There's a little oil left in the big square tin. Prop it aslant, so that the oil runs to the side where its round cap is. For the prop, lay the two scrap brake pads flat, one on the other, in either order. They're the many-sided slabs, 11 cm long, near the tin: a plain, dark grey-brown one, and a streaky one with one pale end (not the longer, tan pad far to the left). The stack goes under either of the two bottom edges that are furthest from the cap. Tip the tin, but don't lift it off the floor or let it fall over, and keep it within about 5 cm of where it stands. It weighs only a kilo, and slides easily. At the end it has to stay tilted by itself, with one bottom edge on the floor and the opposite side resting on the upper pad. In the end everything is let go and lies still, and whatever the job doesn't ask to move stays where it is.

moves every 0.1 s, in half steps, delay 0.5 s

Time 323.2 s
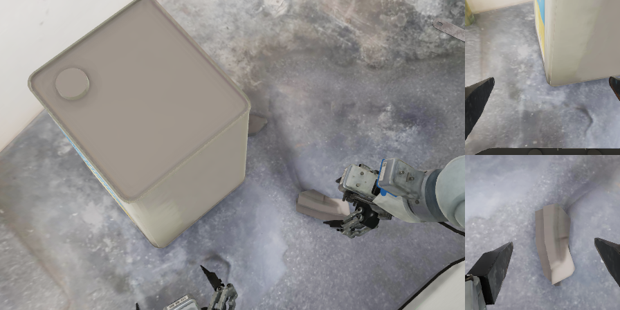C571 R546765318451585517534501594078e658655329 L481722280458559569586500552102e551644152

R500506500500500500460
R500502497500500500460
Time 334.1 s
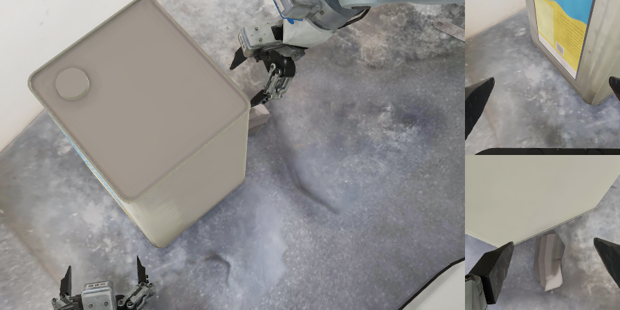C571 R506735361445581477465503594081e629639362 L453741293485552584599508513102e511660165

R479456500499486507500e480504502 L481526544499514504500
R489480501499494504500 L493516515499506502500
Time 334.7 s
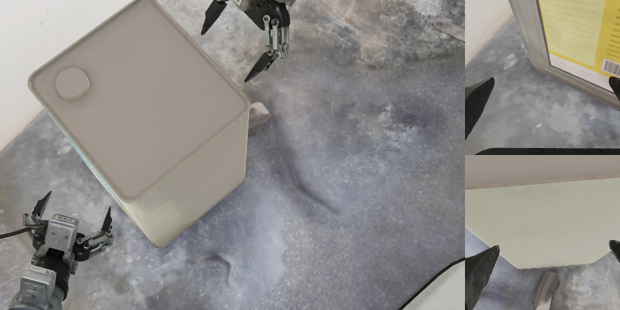C571 R499704357446571454436501577100e624630368 L439757321511549587596518477102e486670205

R497496503
R499496502
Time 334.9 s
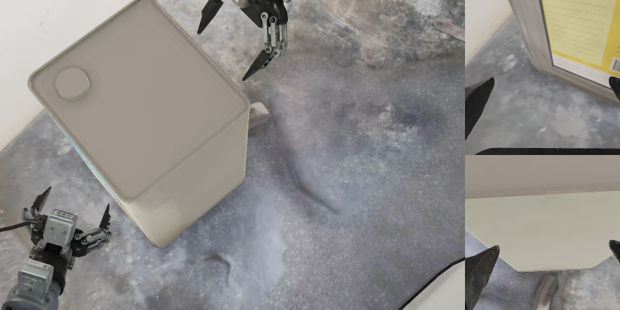C571 R499704357446571454435501576100e624630368 L439758322512549586596518477102e485670207

hold
hold
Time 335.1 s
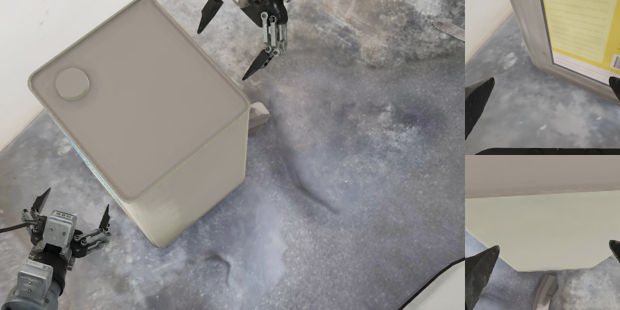C571 R498704357446571454435501576100e624630368 L439758322512549586596518477102e485670207

hold
R489500491 L512500510
R480500483 L527500520
R476498479 L526500519
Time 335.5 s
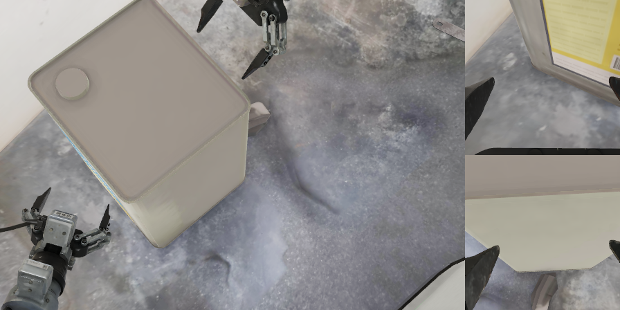C571 R498703357446570454435500576100e624630368 L439758322512549586596518477102e485670207

R480496483 L515500507
R479490482 L501500498
R474480475 L498500496
R466472466 L497500495
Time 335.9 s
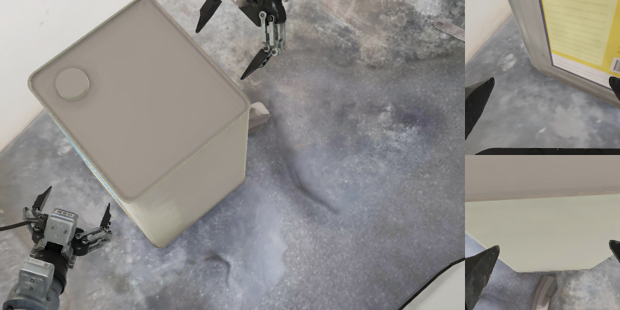C571 R496703356446570454435500576100e623631368 L441758324512549586596518477102e486670207

R463468463 L497500495
R461468462 L498500496
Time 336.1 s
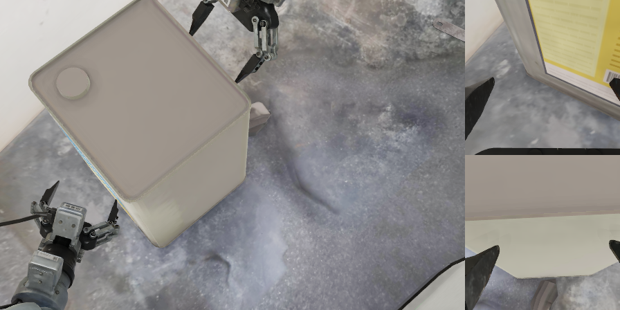C571 R495703355446571454436500576101e621631368 L442758325512549586596518477102e486670207

R461470462 L498500496
R463472463 L500500497
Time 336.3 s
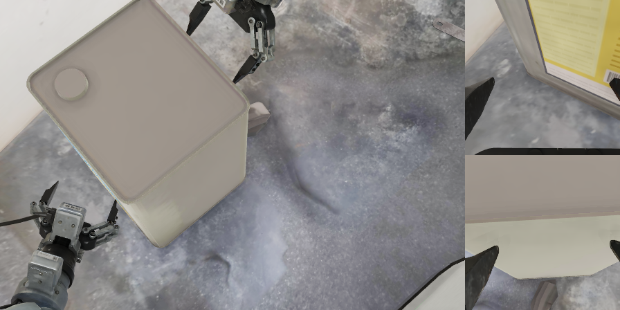C571 R493702353446571455436501577102e620631368 L442758324512549586596518477102e486670207

R466474466 L501500498
R477478475 L509500505
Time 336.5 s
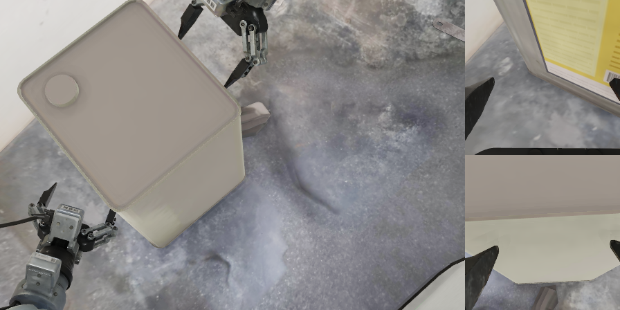C571 R490699350446571455436501577102e618631369 L441758324511549586596518477102e486670207

R484482481 L515500510
R501488498 L524498521
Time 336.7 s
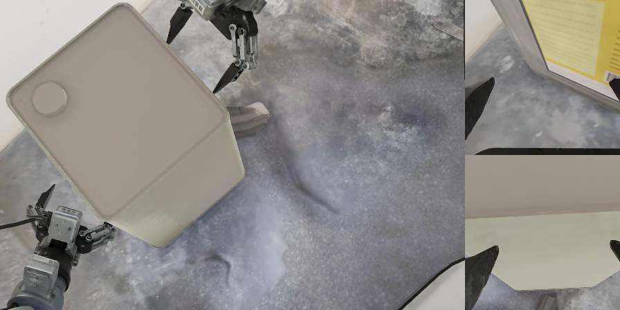C571 R486697347446571455436500577102e615631369 L440758323511549586596518477102e486670207

R514492509 L535498527
R524498518 L541496532
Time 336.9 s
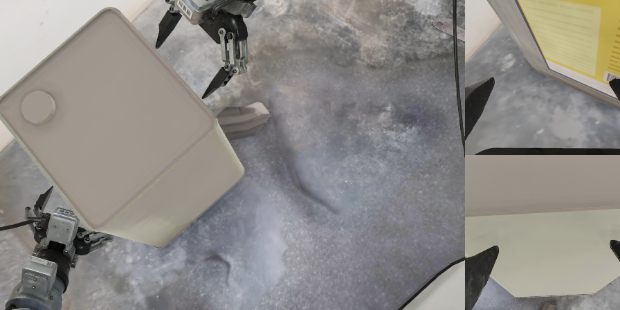C571 R483694345446571455436500577102e613631369 L440759322511549586596518477102e485670207

R527500518 L541496532
R524502515 L535496527
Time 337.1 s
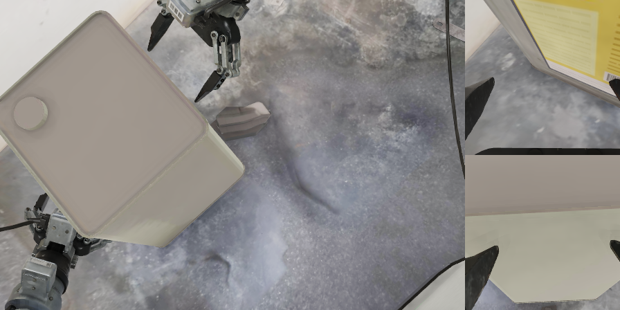C571 R482693343446571455436500577102e612631369 L440759323511550586596518477102e486670207

R522504514 L529496522
R519510511 L520496514
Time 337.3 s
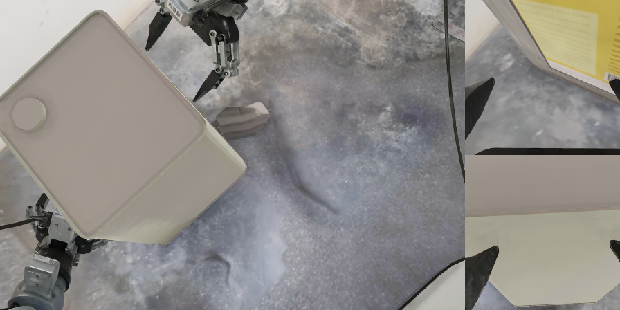C571 R483692344446571454435500576102e613631369 L442759324511550586596518478102e486671207

R518514510 L516498509
R512512505 L513498506
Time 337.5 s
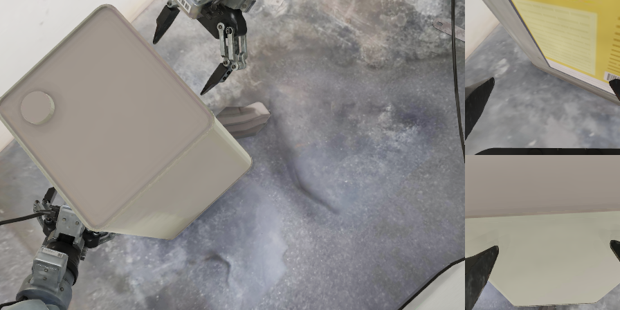C571 R485692347446571454436500576102e615630369 L444759327511550586596518478102e487671207

R512512502 L512498505
R512514502 L510498503
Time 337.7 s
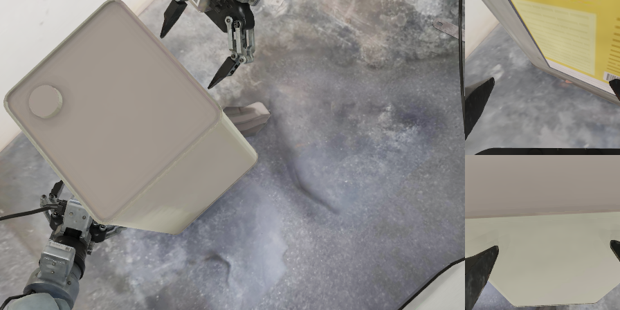C571 R487692349446571455435500576102e617629370 L446759328511550586596518477102e488672208

R510512501 L509500502
R509510502 L506500502
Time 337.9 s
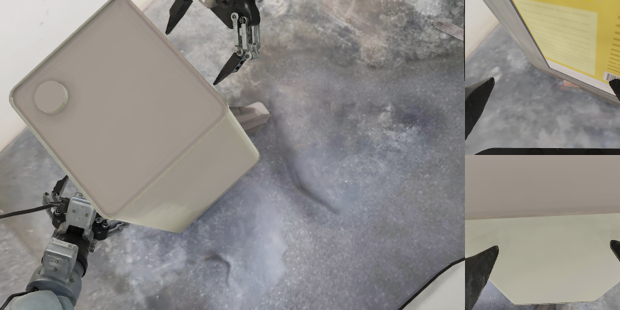C571 R489692350446570454435500576102e618629370 L447759329511549586596518477102e488672208

R510508503 L503500500
R515506504 L500502497
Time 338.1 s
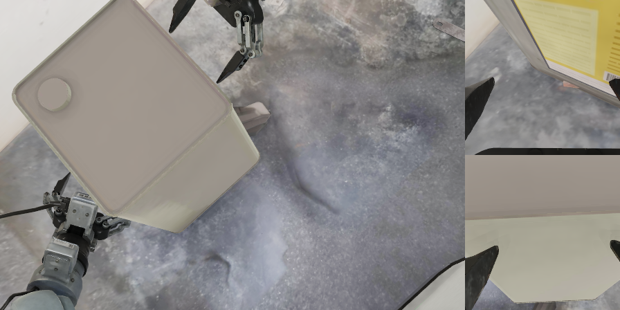C571 R490693351446570454435500576102e619629369 L447759329511549586596518477102e488672208

R516504506 L497502495
R512504505 L494502495
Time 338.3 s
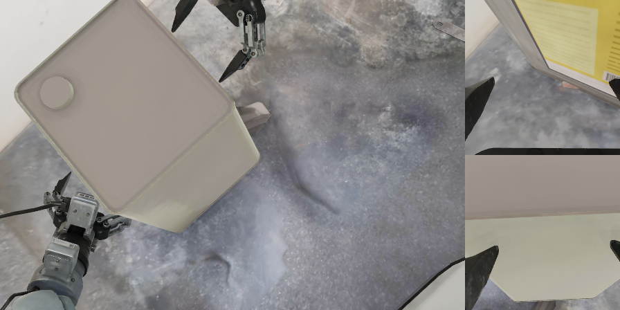C571 R490693351446570454436500576102e619629369 L447759329511549586596518477102e489672208

R506504500 L493502496
R503504500 L493502496
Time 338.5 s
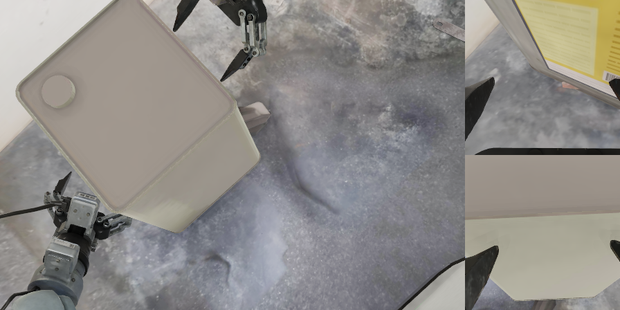C571 R491694352446570454435500576102e620629369 L448759329512549586596518477102e489672208

R503504500 L491500498
R503504500 L493500496
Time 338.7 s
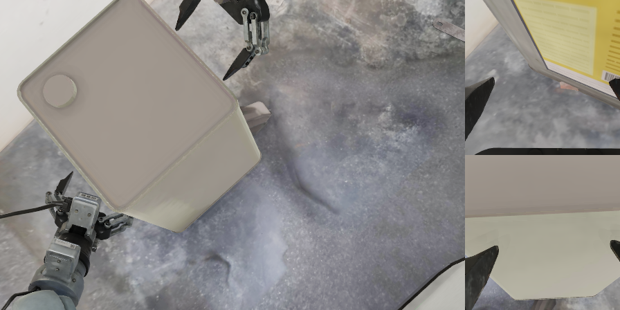C571 R492694353446570454435500576102e621629369 L448759329512549586596517477102e489672208

R504504498 L493500496
R503504500 L493502496
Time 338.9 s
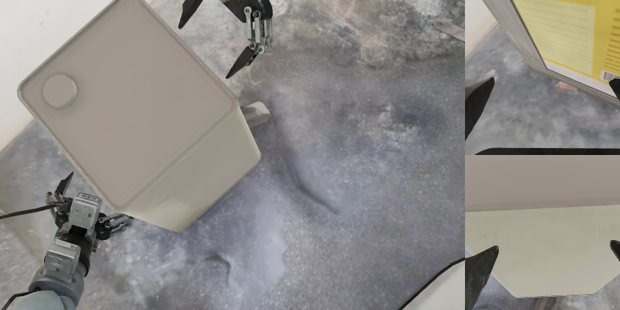C571 R493694353446570454435500576102e621629369 L448759329512549586596517476102e489672208

L494502498
hold
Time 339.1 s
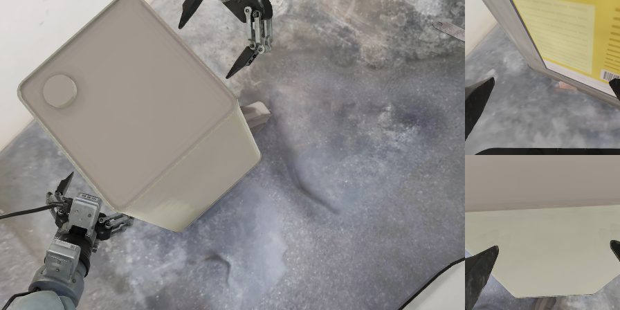C571 R493694353446570454435500576102e621629369 L448759329512549586596517476102e488672208

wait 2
R512498507 L493498489
R521498518 L490498478
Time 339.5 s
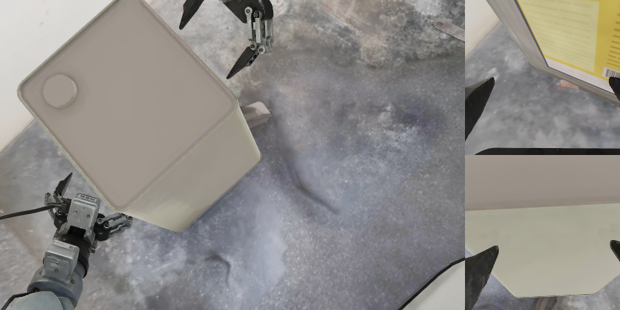C571 R493694353446570454435500576102e621629369 L447759329512549586596517477102e488672208

R537494534 L485494459
R546490541 L490488447
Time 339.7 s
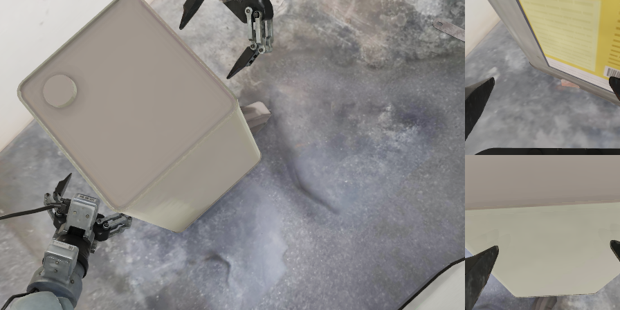C571 R493694353446570454435500576102e621629369 L447759329512549586596517477102e488672208

R550488550 L492480444
R545488549 L500474448
R533490538 L507480461
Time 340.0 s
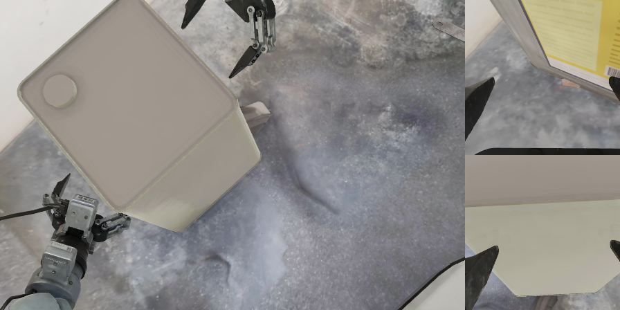C571 R495694354446570454435500576102e623628369 L446758327512549586596518477102e488671207

R522490529 L508486472
R510492513 L507492488
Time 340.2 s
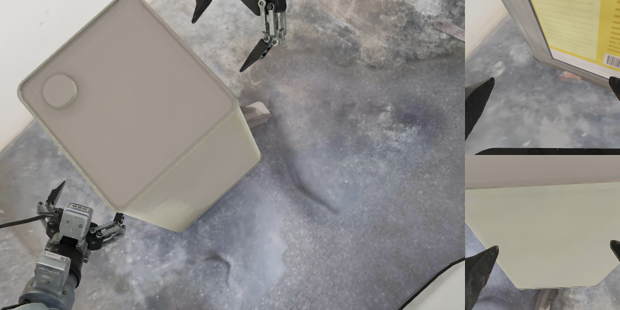C571 R500694358446570453435501576102e626627369 L444757322512549586596518477102e488670203

R501494508 L504498495
R496494505 L506502500
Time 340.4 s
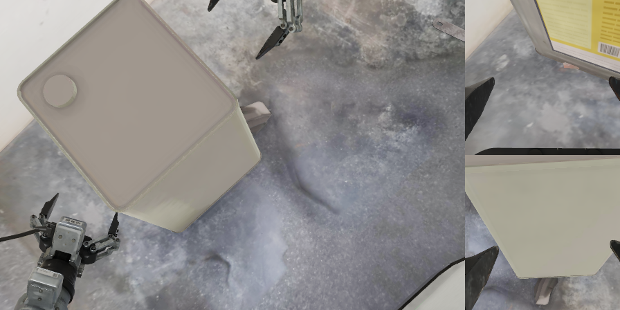C571 R505693362447570453435501576102e630625369 L443754316512549586596518477102e488669198

R497494503 L504502498
R497494503 L504502498
